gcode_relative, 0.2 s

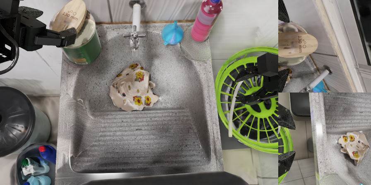R 377 -308 25, 4 47 -88, 100 -8 0, 51. L 521 203 216, 59 -35 -72, -50 -86 0, 95. Camera 153 11 822, 27 -1 -96, -2 -100 0

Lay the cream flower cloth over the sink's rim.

T1 G91 G1 X0.0 Y0.0 Z0.0 A0.0 B0.0 C0.0 S65.7
T2 G91 G1 X-17.0 Y9.1 Z14.6 A0.0 B0.0 C0.0 S94.4
